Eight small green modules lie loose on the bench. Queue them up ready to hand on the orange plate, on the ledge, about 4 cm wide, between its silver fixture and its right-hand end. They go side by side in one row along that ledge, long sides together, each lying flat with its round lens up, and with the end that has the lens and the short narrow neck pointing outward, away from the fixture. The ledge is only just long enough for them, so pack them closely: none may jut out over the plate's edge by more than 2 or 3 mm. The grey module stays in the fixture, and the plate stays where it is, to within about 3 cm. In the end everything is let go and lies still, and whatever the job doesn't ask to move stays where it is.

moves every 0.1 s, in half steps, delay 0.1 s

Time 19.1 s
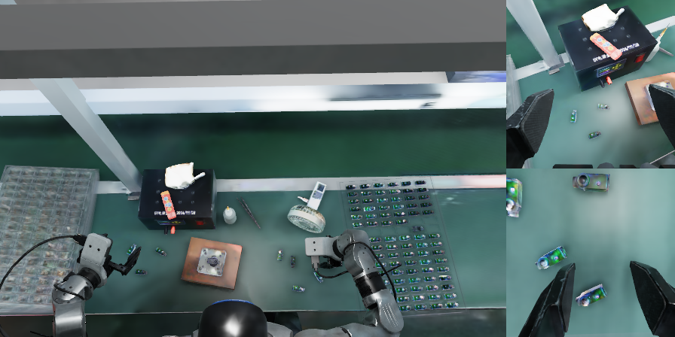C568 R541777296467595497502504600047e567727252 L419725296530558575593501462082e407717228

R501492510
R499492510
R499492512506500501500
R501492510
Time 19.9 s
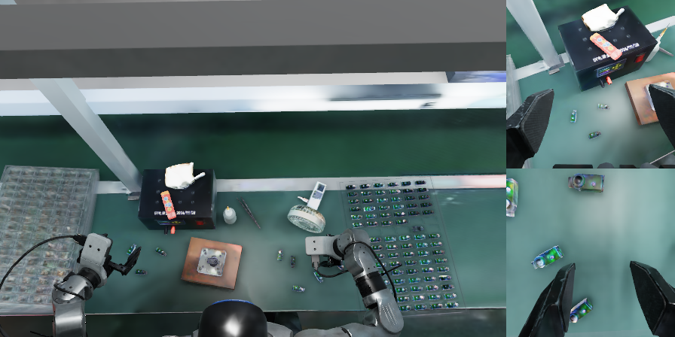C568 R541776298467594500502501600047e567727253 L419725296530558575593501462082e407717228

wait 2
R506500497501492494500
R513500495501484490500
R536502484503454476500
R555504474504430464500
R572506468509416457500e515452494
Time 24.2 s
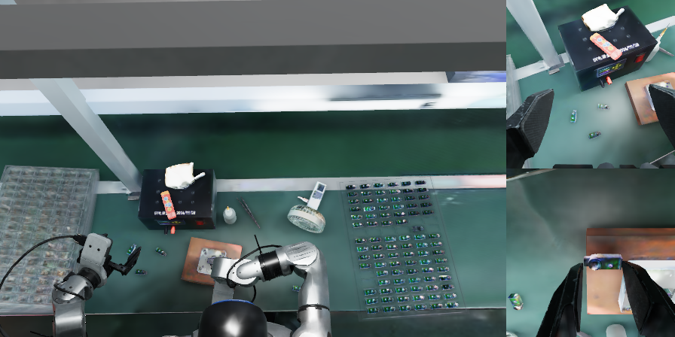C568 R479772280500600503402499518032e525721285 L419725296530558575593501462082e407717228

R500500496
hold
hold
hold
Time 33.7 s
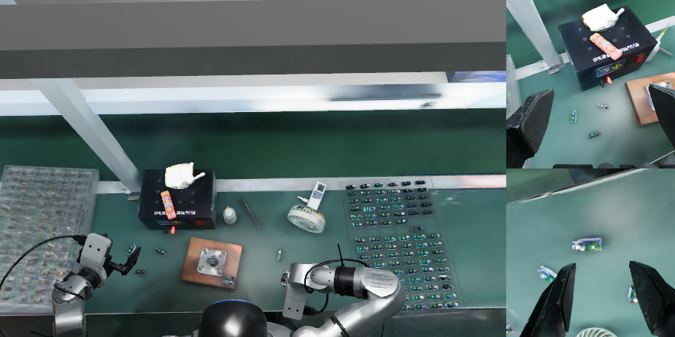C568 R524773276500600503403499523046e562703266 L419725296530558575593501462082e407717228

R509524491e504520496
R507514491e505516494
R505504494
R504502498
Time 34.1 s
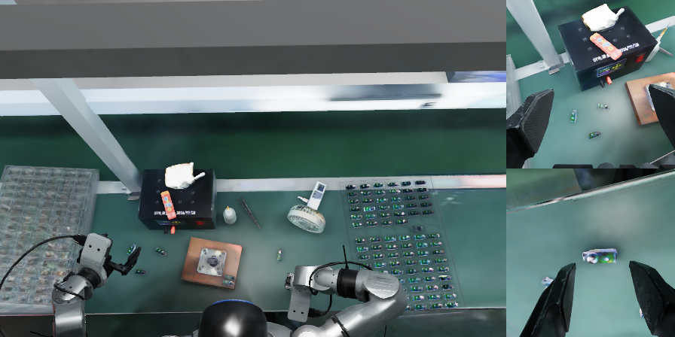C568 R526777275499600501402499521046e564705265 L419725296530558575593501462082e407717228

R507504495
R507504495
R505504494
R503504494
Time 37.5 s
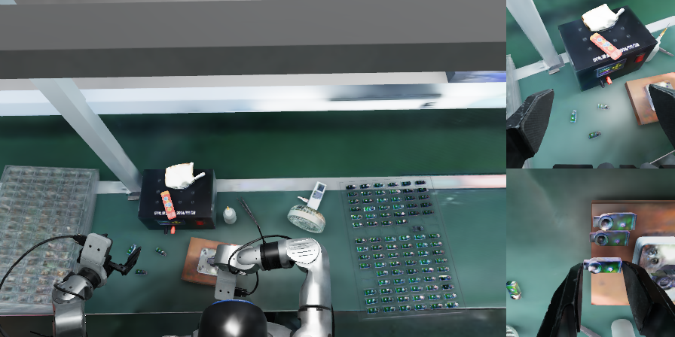C568 R481773287502600501402501519032e526715286 L419725296530558575593501462082e407717228

R494494501
R492494501
R492492503
R492492503
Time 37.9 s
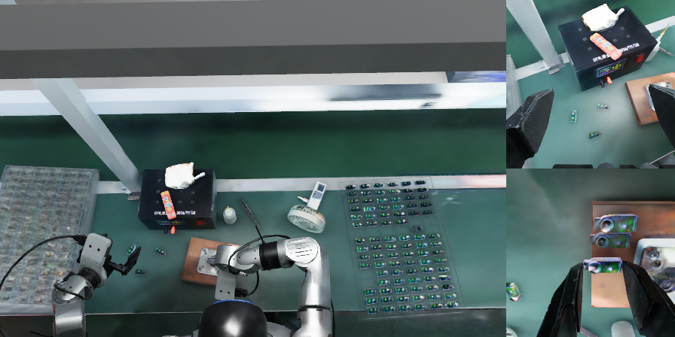C568 R481773287502600501402501519032e525713286 L419725296530558575593501462082e407717228

R492492503
R494494503
R496496502
hold
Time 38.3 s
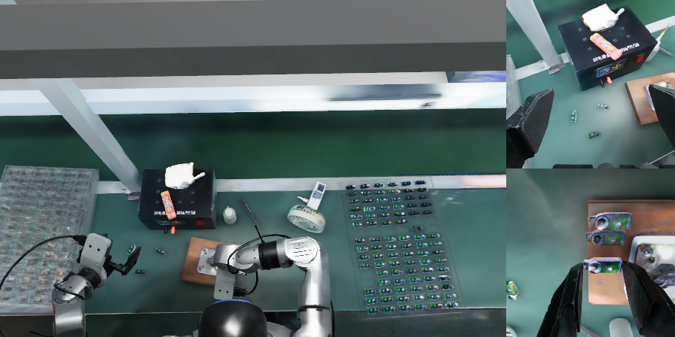C568 R480772287501600501402500519032e525713286 L419725296530558575593501462082e407717228

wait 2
R497508492
R494516483
R494516483
R497514490
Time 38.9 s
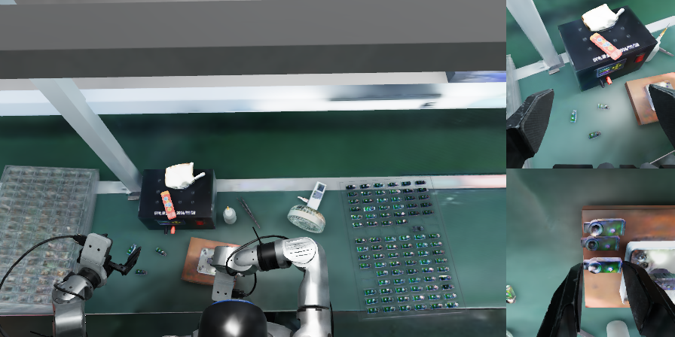C568 R479773285500600501402500519032e524713286 L419725296530558575593501462082e407717228

R496508498
R494508499
R496506500500498502514
R498506498502498504505
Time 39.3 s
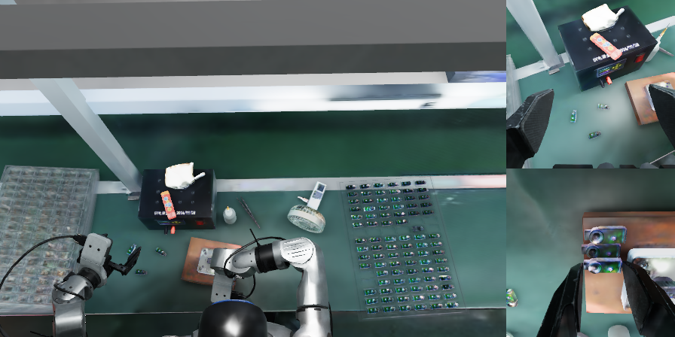C568 R480774285503600501402503519035e523714286 L419725296530558575593501462082e407717228

R496502498
R494500499501500506500
R498486500
R498472500
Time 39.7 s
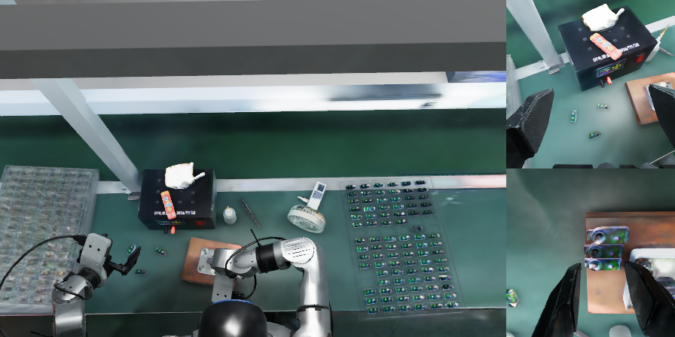C568 R480774285502600501402501520036e523713286 L419725296530558575593501462082e407717228

R508466499502508502500e512470501
R521468496500518500500e518470500
R565482493498534500500
R602494491498546500500
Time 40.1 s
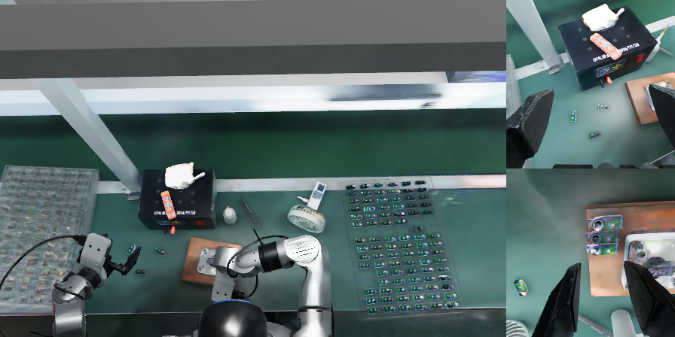C568 R483768285500600503404499528036e530709285 L419725296530558575593501462082e407717228

R636500491498552500510
R645504484498550500510
R653506483496550498506
R651508481496548500500
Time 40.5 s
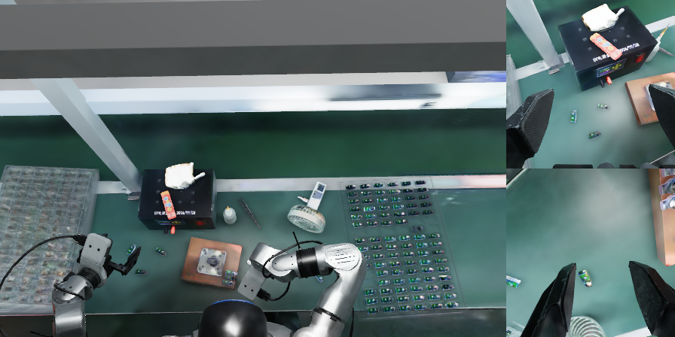C568 R509767286501600503420499560046e550706277 L419725296530558575593501462082e407717228

R649520481496548500500
R647530481496548500500
R617544483496542500500e548500417
R596550491498538500500e528510445
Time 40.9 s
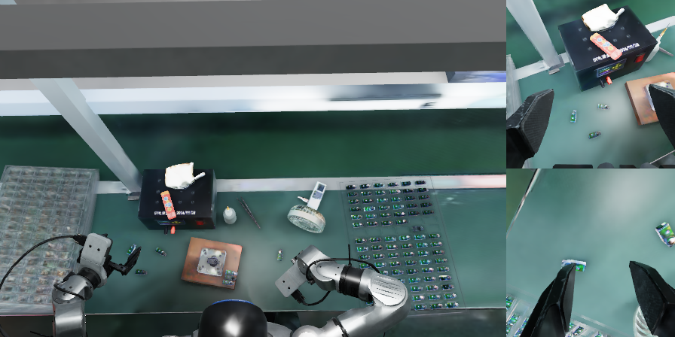C568 R534770284502600501444500583046e565703261 L419725296530558575593501462082e407717228

R553544498500524500500
R530530505502514498500
R510520499
R511512493
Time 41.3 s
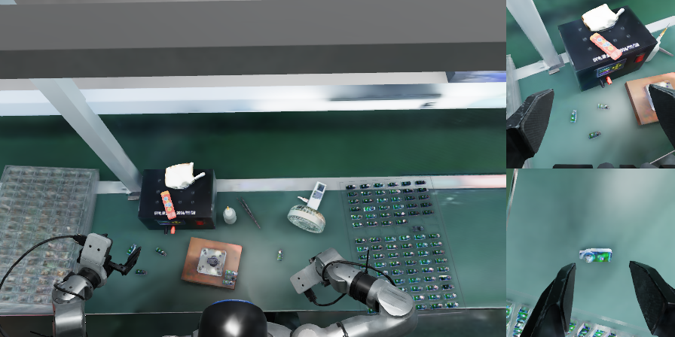C568 R540776285500600501453499588046e567704257 L419725296530558575593501462082e407717228

R511508491
R509508489
R509508489
R509508489
R507506493
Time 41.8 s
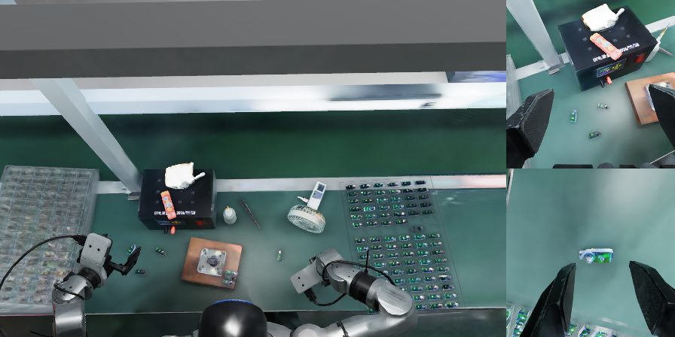C568 R540777284501600501454500589046e567705257 L419725296530558575593501462082e407717228

R505504494
R502502496
hold
hold
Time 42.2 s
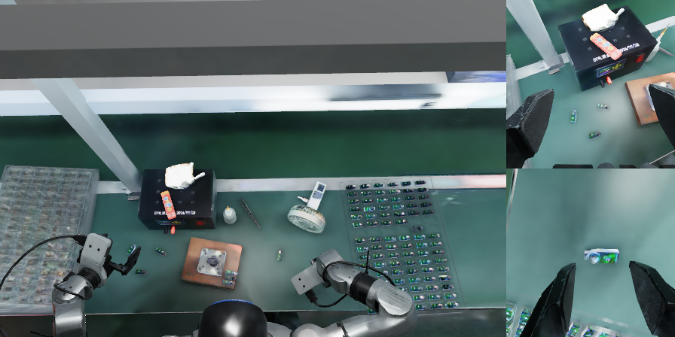C568 R541777283502600500454501589046e568705257 L419725296530558575593501462082e407717228

hold
R498508500
R498518500500504500500
R500520500
R502516502
R502508502502502500481
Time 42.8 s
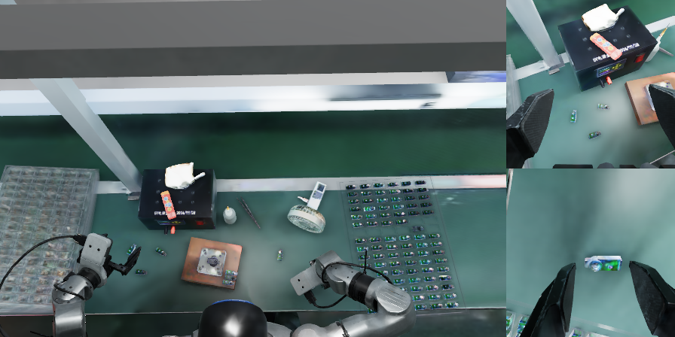C568 R541779283502600500455501589046e567706258 L419725296530558575593501462082e407717228

R500506502500500500481
R500502502500500500489
R500500502500500498495
R498478502500498500495
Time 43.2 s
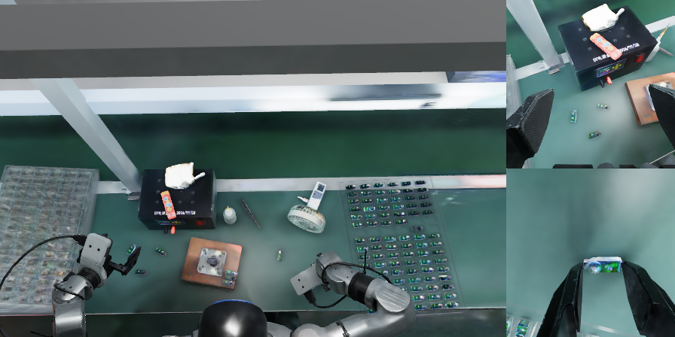C568 R541780283501600500455500589032e567706258 L419725296530558575593501462082e407717228

R498458502500496500495
R471444505500480502505
R445444504500466502500
R399462507498452502500
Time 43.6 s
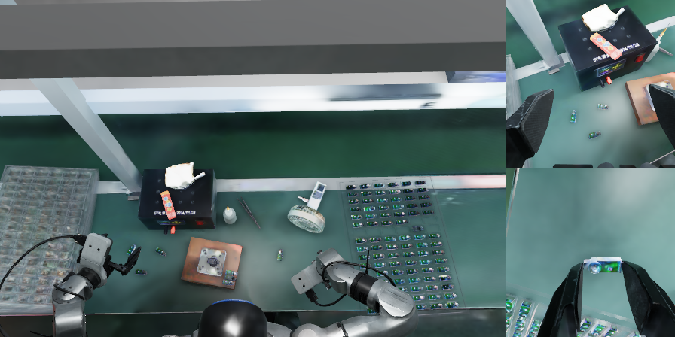C568 R539774284503600501449500586032e567704258 L419725296530558575593501462082e407717228

R372476512500446502500
R353490517500444500500
R357492522502448498500e404546602
R354494526504450498500e385538590
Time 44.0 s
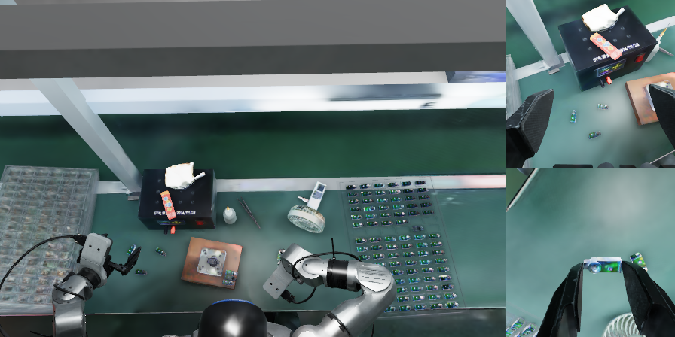C568 R512771285501600499420501560032e554709274 L419725296530558575593501462082e407717228

R355492532506452501500
R363492533506450501500
R372496530504450500500
R411500524502460500500
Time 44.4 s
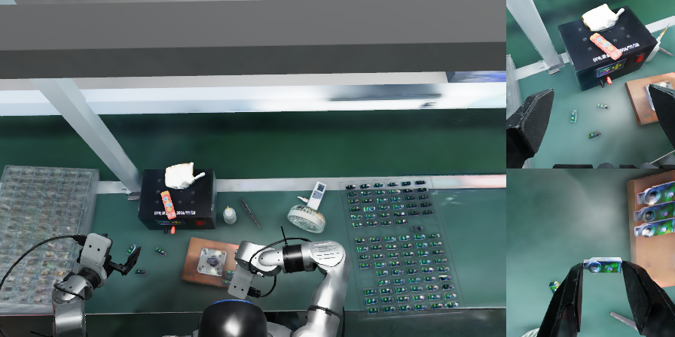C568 R490771287500600500406500535032e537714284 L419725296530558575593501462082e407717228

R446504518502470500500
R480504514502486500500
R487504507504492500500e484484502
R491498505e490482503
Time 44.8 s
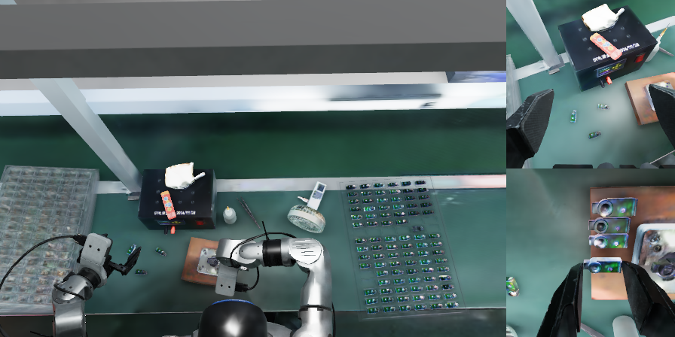C568 R482773290501600501402501520032e527715286 L419725296530558575593501462082e407717228

R494496501
R494496497
R494494499
R494492499
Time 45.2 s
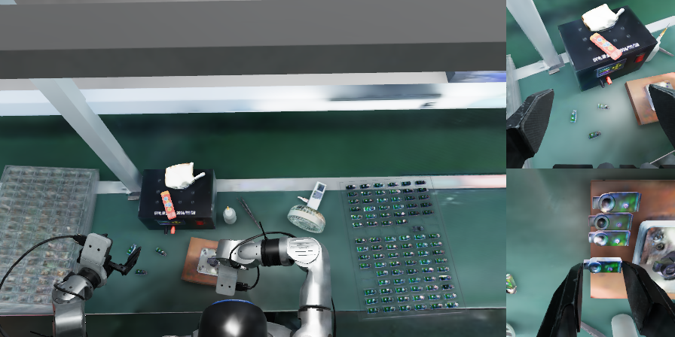C568 R482773290501600502402501519032e526714286 L419725296530558575593501462082e407717228

R494492499
R494494499
R494496501
R496496502
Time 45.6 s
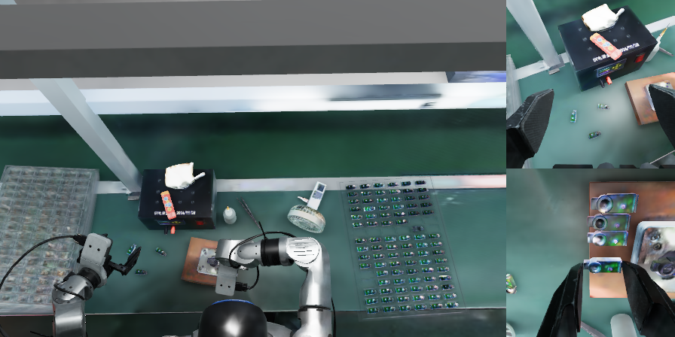C568 R481773290501600502402500519032e526713286 L419725296530558575593501462082e407717228

hold
hold
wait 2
R497508492
R496516481
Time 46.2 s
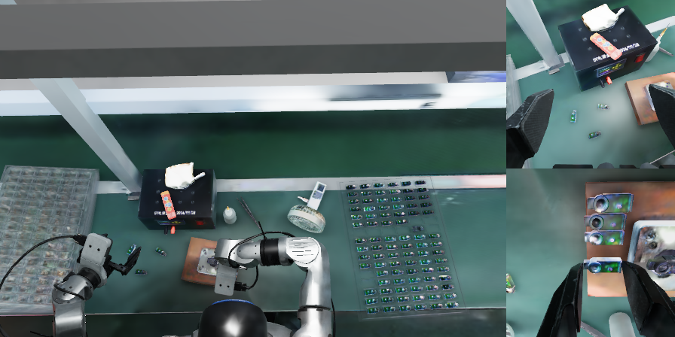C568 R481772290500600502402500519032e525713286 L419725296530558575593501462082e407717228

R494516483
R495512487
R494508497 Le501490488
R494506499 Le502488486
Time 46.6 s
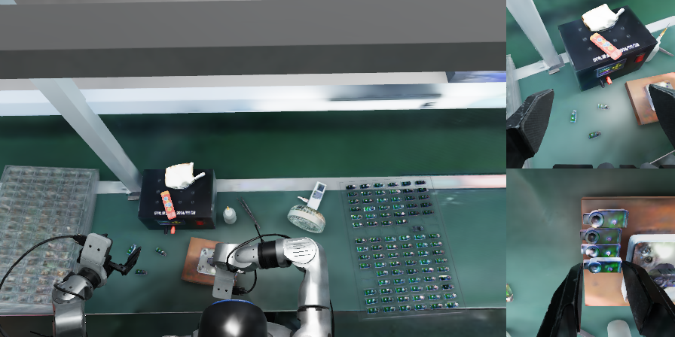C568 R480774288500600501402500519032e524714286 L419726296530559575593501463082e407717228

R496506500500498500514 L502494502
R498506500500498502505 L504488504
R498502500 L500506500500500500464
R496500500501500506500 L500518498498500500464
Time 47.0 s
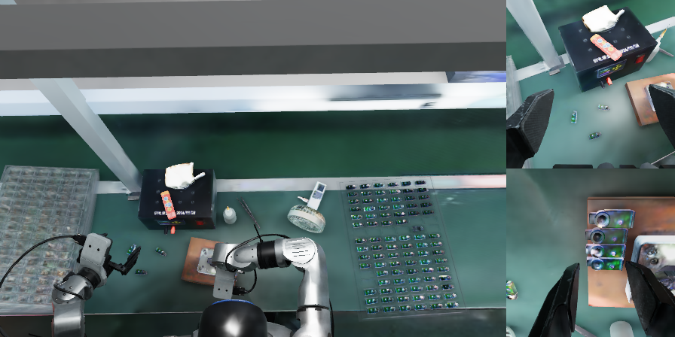C568 R480774288503600501402503519038e524714286 L419725297530558576593501462076e408716226

R498470498e506472503 L512550499498500500477
R498444498e506454503 L526582499498502500495
R509422493 L568606502498512500500e511544471
R519418488496504500500 L604614504498522502500e510540481
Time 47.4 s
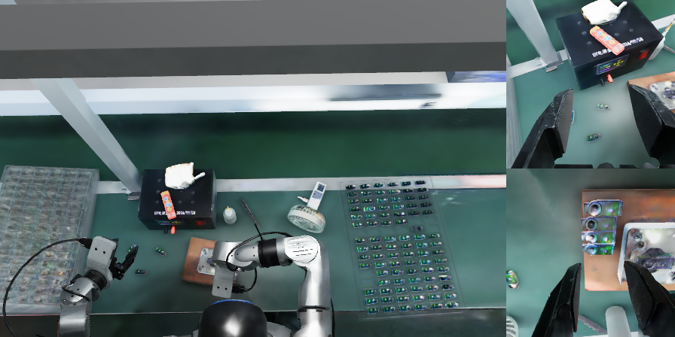C568 R480766289500600503402499519036e527708286 L422736297530557576593501463047e408722224

R560428483496508500500 L634610503496536500500
R593442476496510500500 L645606500496544498500
R626468468498508500500 L651598497494552501500
R635488461498506500500e629472432 L654594495492554503500
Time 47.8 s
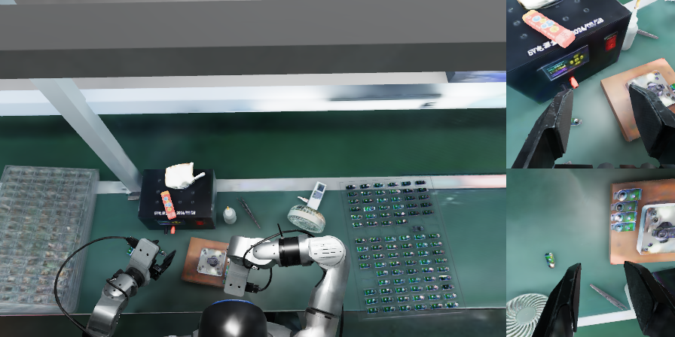C568 R492755288500600503404499526036e538701283 L442750299545557569583502445047e409727227

R643502460496506500500e627480408 L660586490483560510500
R644508458494504499500 L661586484474564515500
R644510458494502499500 L658588474462568532500
R645510462496500498500 L653594465456568547500
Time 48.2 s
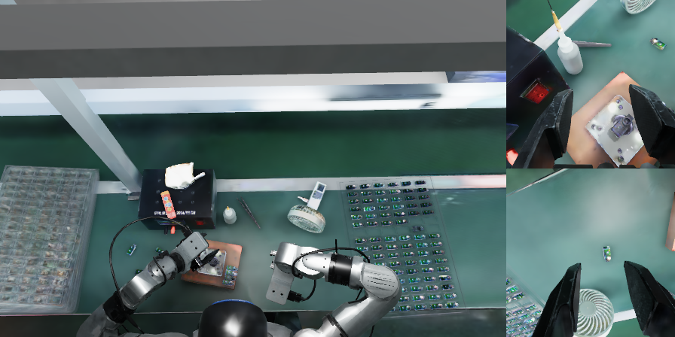C568 R518753283500600503406499535036e560696266 L472757303564560548557506418047e413729250

R645512462496500498500 L643588466460570568500
R647512464494502497500 L630584475467570581500
R641516466494504497500 L612578487477564592500
R633522467492506497500 L599572499487560597500
